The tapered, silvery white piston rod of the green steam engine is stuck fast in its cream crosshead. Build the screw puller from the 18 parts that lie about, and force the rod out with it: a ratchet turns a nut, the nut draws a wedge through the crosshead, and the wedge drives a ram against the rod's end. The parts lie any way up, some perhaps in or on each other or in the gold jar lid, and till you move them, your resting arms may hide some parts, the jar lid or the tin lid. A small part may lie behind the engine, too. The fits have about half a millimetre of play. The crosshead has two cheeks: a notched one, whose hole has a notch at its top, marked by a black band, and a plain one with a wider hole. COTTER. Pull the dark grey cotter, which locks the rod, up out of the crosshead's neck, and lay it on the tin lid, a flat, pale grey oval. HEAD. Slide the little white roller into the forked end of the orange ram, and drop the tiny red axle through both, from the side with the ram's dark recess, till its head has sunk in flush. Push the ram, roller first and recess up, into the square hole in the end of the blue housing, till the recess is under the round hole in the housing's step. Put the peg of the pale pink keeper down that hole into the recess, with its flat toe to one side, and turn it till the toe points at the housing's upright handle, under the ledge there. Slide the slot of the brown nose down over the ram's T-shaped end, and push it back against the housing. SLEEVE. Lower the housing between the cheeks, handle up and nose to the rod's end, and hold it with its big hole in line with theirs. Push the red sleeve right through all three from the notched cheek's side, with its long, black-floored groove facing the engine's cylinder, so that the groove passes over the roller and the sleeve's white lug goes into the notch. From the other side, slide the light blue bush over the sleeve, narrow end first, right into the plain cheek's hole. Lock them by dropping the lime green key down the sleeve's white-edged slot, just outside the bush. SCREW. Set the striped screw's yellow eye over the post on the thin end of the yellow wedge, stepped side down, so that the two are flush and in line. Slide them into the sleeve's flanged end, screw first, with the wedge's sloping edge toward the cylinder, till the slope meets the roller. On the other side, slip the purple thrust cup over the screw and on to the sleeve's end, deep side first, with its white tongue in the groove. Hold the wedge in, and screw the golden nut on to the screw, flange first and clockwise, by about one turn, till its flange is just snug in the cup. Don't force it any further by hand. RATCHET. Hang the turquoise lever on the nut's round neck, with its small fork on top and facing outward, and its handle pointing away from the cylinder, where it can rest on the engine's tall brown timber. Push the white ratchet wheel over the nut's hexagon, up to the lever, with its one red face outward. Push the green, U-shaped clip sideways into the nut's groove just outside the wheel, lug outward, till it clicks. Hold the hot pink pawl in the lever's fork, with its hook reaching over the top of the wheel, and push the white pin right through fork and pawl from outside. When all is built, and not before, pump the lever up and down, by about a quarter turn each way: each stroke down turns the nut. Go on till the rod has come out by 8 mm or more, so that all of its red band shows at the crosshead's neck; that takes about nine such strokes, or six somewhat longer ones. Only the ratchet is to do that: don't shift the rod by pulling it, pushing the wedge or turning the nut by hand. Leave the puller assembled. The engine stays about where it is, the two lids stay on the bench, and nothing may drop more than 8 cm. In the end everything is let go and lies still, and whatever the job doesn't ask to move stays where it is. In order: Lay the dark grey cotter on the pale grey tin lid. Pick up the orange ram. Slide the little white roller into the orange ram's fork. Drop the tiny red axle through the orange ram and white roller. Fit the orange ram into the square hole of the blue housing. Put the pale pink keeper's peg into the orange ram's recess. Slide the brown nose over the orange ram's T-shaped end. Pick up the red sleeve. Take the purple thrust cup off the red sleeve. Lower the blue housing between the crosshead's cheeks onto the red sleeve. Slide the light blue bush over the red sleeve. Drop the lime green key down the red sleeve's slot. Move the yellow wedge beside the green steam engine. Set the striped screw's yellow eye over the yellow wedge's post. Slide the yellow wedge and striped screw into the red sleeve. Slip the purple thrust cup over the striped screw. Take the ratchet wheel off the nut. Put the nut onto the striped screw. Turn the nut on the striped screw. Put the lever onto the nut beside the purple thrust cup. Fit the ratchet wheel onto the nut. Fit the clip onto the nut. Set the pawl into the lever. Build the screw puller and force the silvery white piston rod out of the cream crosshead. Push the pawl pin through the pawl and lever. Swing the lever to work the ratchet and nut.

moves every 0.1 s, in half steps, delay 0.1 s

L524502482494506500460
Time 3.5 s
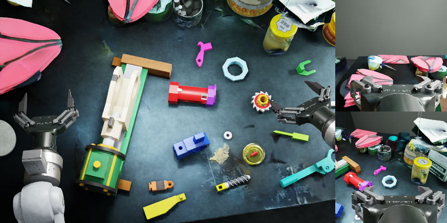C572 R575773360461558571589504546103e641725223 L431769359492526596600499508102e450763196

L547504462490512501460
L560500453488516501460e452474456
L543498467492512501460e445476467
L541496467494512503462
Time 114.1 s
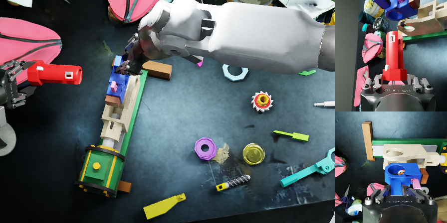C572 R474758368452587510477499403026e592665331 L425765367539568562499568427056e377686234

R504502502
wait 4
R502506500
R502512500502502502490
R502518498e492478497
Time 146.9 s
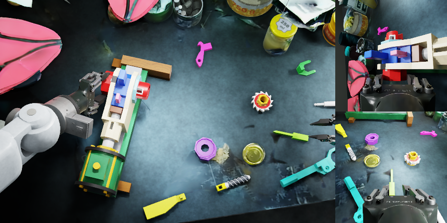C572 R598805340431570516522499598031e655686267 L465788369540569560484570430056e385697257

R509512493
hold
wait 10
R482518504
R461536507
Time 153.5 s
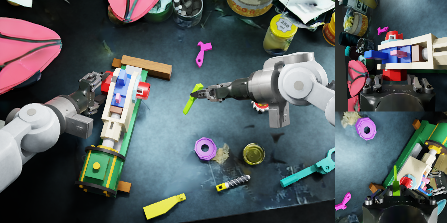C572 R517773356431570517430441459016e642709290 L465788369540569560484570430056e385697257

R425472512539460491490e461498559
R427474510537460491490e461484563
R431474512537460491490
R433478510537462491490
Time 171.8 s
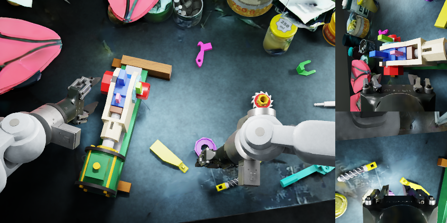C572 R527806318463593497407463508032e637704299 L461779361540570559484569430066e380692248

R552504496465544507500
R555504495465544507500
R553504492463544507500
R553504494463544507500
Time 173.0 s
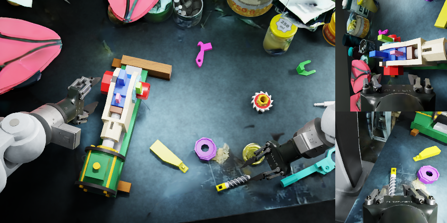C572 R553806312435572476462496593032e650695280 L461779361540570559484569430066e380692248

R510504497496504500500
hold
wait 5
R483520493
R465538487
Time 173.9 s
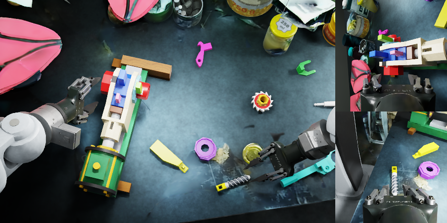C572 R554808312433571476466500594032e650696279 L461779361540570559484569430066e380692248

R463540481
R473532486
R483524491
R485520491
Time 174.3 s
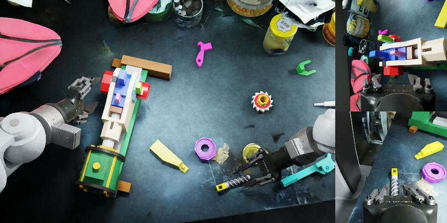C572 R548814309433570476466500594032e648700282 L461779361540570559484569430066e380692248

R492512495
R498506498
R502504500498500498468
R500504500498500500468
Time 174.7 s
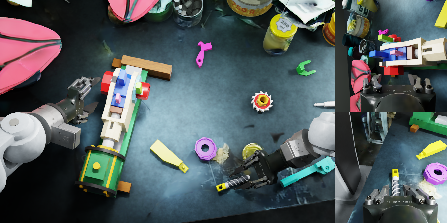C572 R546816308433570476466500594027e647702283 L461779361540570559484569430066e380692248

R498500500500500500480
R500500500500500500485
R500500500500500500485
R500500500500500500485
R500472500
R500444500
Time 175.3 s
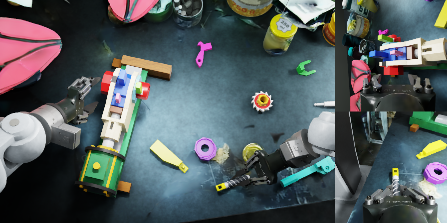C572 R547815308434571476466501594017e648701283 L461779361540570559484569430066e380692248

R498428506
R495426508
R496454506
R496482506
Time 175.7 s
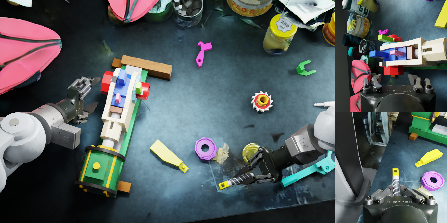C572 R547803308434571476466501594017e651695279 L461779361540570559484569430066e380692248

R498496502
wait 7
R484506503500522500490
R467510507500544500490
R461516491498550502490
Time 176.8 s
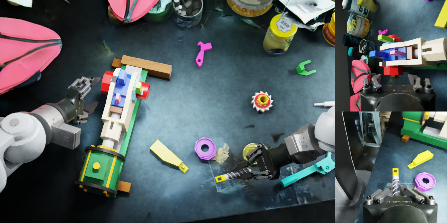C572 R544803311431571485478499597017e651694278 L461779361540570559484569430066e380692248

R455518488498550502490
R453520486496548502490
R449518488498548502490
R447518488498548502490
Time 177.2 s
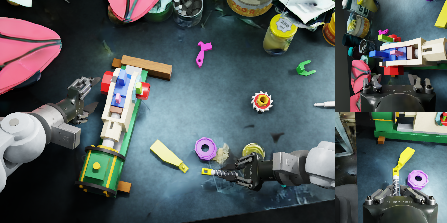C572 R535806314431570516521498598017e651697276 L461779361540570559484569430066e380692248

R445518483496548502490
R447518486498548502490
R445516485498548504490
R453514484498542504490
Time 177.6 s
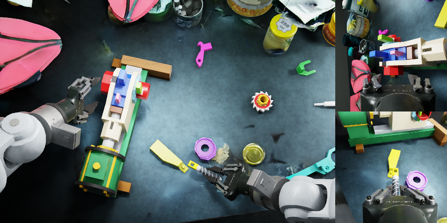C572 R527809315439570538552498586017e648706278 L461779361540570559484569430066e380692248

R459512487498538504490
R477506492498522502490e479554490
R485502489e493522489
hold
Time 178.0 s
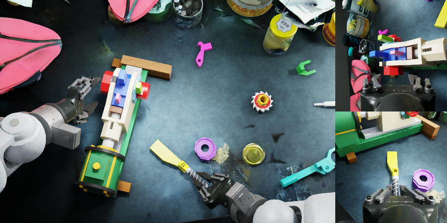C572 R521811314448569550569499573017e642719279 L461779361540570559484569430066e380692248

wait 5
R502506500
R504514498500498500490
R502516498
R502516498
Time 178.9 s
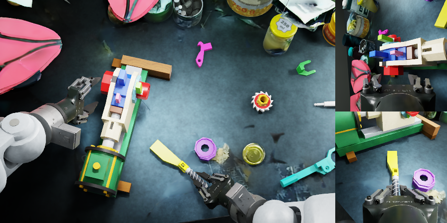C572 R521813314448569550568499573017e642720279 L461779361540570559484569430066e380692248

R500512498
R500514496
R502518496
R502518496
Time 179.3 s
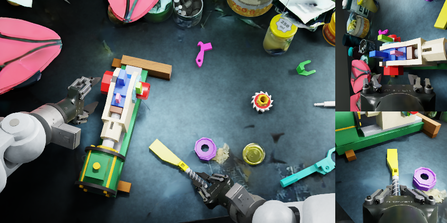C572 R521814314447569550568499573017e641721279 L461779361540570559484569430066e380692248

R502510498
R500504496
R500504496
R502504496
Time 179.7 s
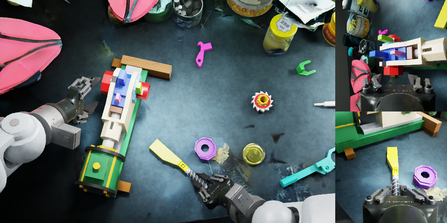C572 R521816314447569550568499573017e641722279 L461779361540570559484569430066e380692248

R502504496
R502504496
R502504496
R502504496
R502504498
R502504498
R502502498
R502502498
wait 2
R500500498496498500490
R498498500
R500498504498498500490
R500498506498496500490
R500500506
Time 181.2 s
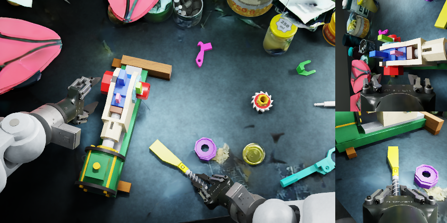C572 R521816313446570547567501574017e641721279 L461779361540570559484569430066e380692248

R500500506500502500490
R500500504500506500490
R500500502500506500490
hold
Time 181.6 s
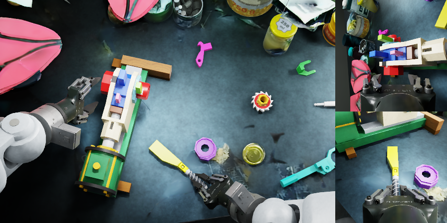C572 R521816313447570548568501574017e641721279 L461779361540570559484569430066e380692248

R500502500
R500502502500498502490
R500502504500496502490
R500502504
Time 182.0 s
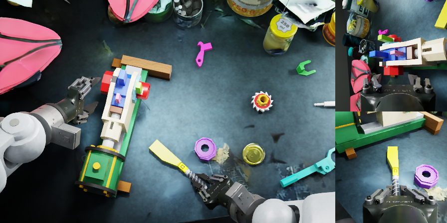C572 R521816313446570547567502574017e641721279 L461779361540570559484569430066e380692248

R502502504500502498490
R502502504
hold
hold
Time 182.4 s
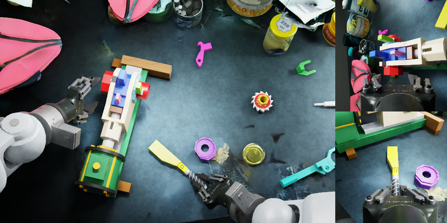C572 R520816313446570547567501574017e641721279 L461779361540570559484569430066e380692248

hold
R502502502
hold
R502502502
R502502502
R502502502
R502502502
R502502502
R502502502
R502502502
R502502502500500500514 L519458486489508509481
R502502502500500500509 L537416469478514520481
R513488493500500500507 L569414462476520528486
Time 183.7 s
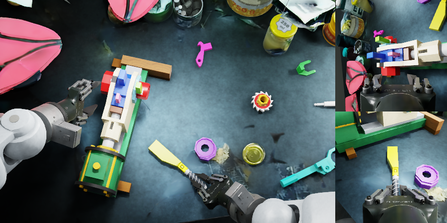C572 R520816313446570547567501574021e642720279 L462775358538576553478563425057e381690250

R521472488 L583456445471524532495
R528452476 L588506435467526531500
R531440470 L579534438469524534500
R518458479 L571568440469520534500
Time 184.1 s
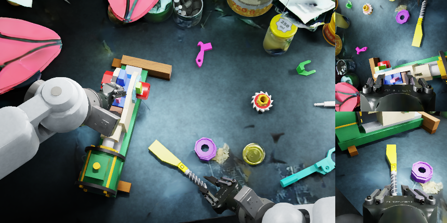C572 R526812309447571547567501574025e645715277 L478769346526592529454538420047e390683269

R499480494 L565582447471518530500
R492490503 L548594458476516526500
R494490505 L537598467478514522500
R494490505 L522588478485508517500
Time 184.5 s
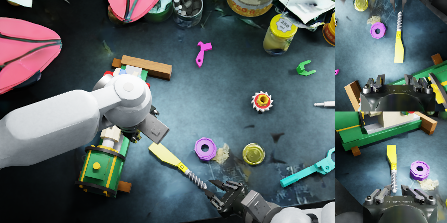C572 R528809307447571547567501574025e647711275 L491786335509599508437512423047e408684290

R494490505 L515576487489504513500
R496492506 L507564493491504509500
R496494504 L506556495493504507500
R498496504 L500532498
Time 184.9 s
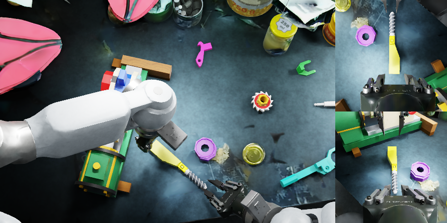C572 R528808307447570547567501574025e647711275 L495801332501600500433501426047e419690297

R498498504 L500512500
L498502504
hold
hold
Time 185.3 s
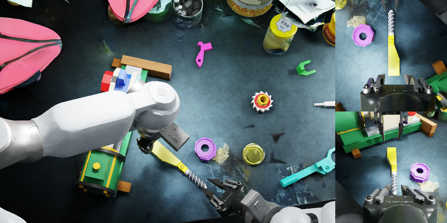C572 R527808307447570547567501574025e647711275 L495803332500600499433499426047e421692298

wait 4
L500526502
L500552502
L496554498
L498542500
L500530502
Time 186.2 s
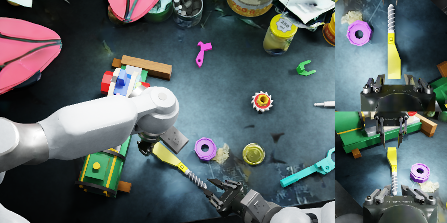C572 R527808307447570547567501574025e647711275 L495812332499600499433499426047e422696299

L498526500
L498512502
Le498512496
L502500500500500500460e498510496
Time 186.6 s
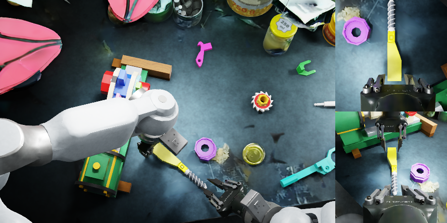C572 R527808307447570547567501574025e647711275 L495816332499600499433499426047e423699298

L500500498500498500460
L498498500500500500464
L498498500500500500469
L500498500500500500469
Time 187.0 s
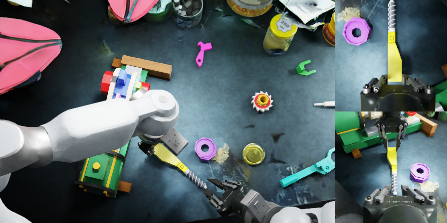C572 R527808307447570547567501574025e647711275 L495816332499600499433499426032e423699298

L500498500500500500469
L500472500
L502444500
L506428504
L504430500
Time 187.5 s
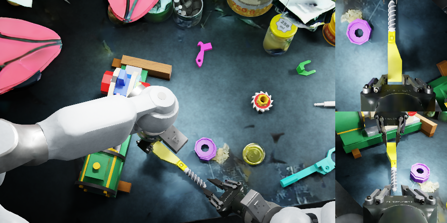C572 R527808307447570547567501574025e647711275 L495807332499600499433499426032e421696298

L502460500
L504486500
L502500496
L500500496
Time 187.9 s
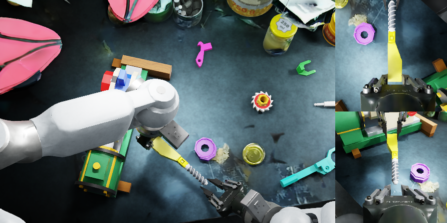C572 R527808307447570547567501574025e647711275 L495802333499600500433499426032e420692298

hold
hold
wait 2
L490446505500496500490
L479392512
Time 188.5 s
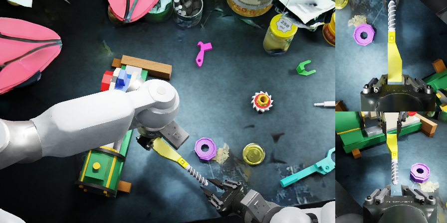C572 R527808307447570547567501574025e647711275 L494801331499600498434498425032e419690298

L473362532504494498490
L470368528502492498490
L457374531502490500490e474402478
L451376538502490500490e478396474
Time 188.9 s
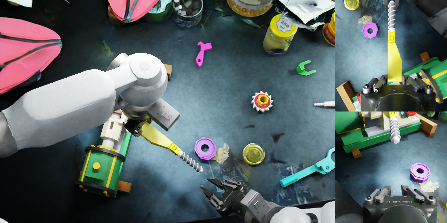C572 R527808307447570547567501574025e647711275 L488776335499600498438498422032e413677294

L434384549504490500490
L423392552502486500490
L415404559502484500490e481434464
L410412567502482500490e489432469
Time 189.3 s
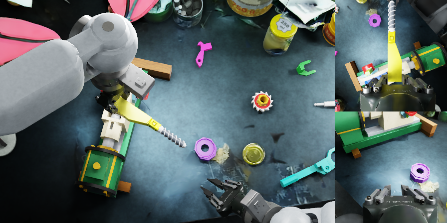C572 R527808307447570547567501574025e647711275 L475753343499600498444498417032e408662288

L392436573502480500490
L385454575502478500490
L379486574502478500490e499484492
L381504578502478500490e508486501
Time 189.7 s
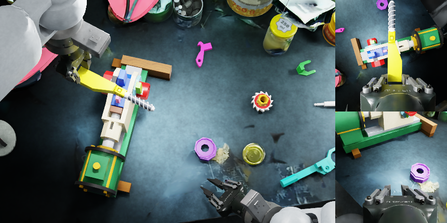C572 R527808307447570547567501574025e647711275 L452742358500600498456499410032e406655284

L384536573502478502490
L394560569502480500490
L409586555500482500490
L420594549500484502490e523540532
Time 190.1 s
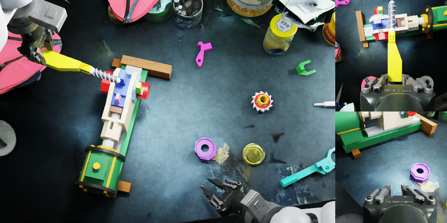C572 R527808307447570547567501574025e647711275 L433751369500600498466499406032e407658286

L439592537500488502490e526536530
L449586530502490502490
L462578521502492500490
L473572516500494500490
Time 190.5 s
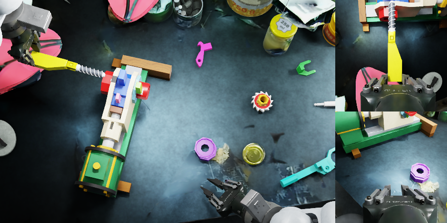C572 R527808307447570547567501574025e647711275 L422769376500600499473499404032e411667292

L481562514
L481556512500496500490
L481554510502494502490
L483556511
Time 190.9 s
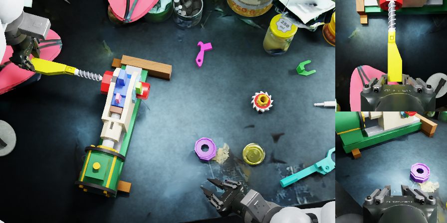C572 R527808307447570547567501574025e647711275 L418784378500600498477499403032e414676295

L489534507
L494510505
L496496506
L498496504
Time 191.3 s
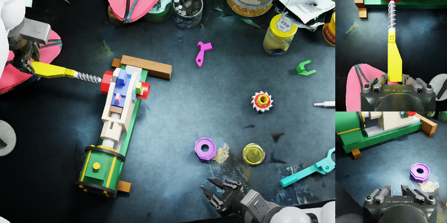C572 R527808307447570547567501574025e647711275 L417788378500600498478498403032e415679296

L498496504
L498498504
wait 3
L506498500498500498490
L512496499
L516500497
L517502493
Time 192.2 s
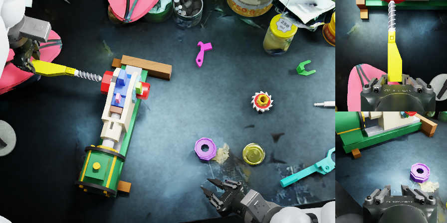C572 R527808307447570547567501574025e647711275 L418787379500600498477498403032e416679296

L519500494
L518500496
L516500495
L516500495
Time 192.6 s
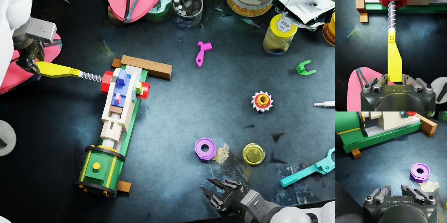C572 R527808307447570547567501574025e647711275 L421788378500600498477498403032e416678296

L510500497e506490504
L506502499e506492504
L500500498
hold
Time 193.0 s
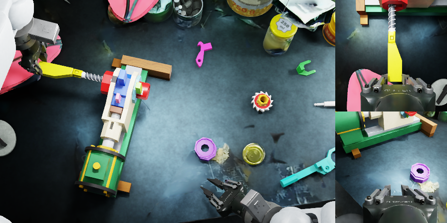C572 R527808307447570547567501574025e647711275 L423787378500600498478498403032e416677296

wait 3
L512502497498498500490
L525502494
L535504493496502500490
L537502493
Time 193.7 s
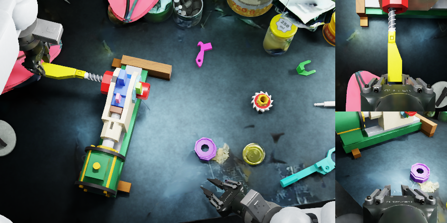C572 R527808308447570547567501574025e647711275 L425788377500600497478497402032e417677297

L535502495
L533502493
L535500493
L535498493
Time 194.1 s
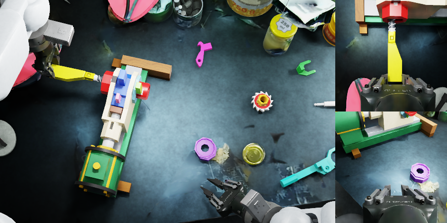C572 R527808308447570547567501574025e647711275 L431788376500600496478496403032e418676297

L522500496
L520500498
L518500498
L516500497
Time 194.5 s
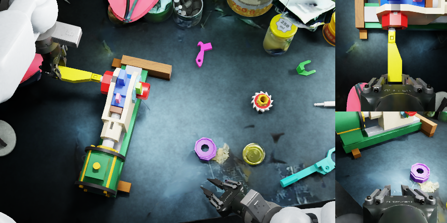C572 R527808308447570547567501574025e647711275 L435788375500600496478496403032e418675298

L514498497e510490505
L514498497e510488505
L516498497
L518500498
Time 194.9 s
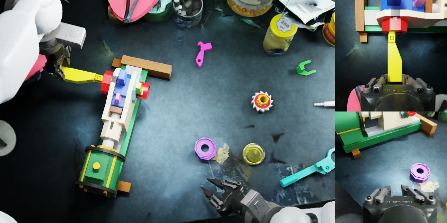C572 R527808308447570547567501574025e647711275 L438788374500600496478496403032e419673298

L514500499
L510500499
hold
hold
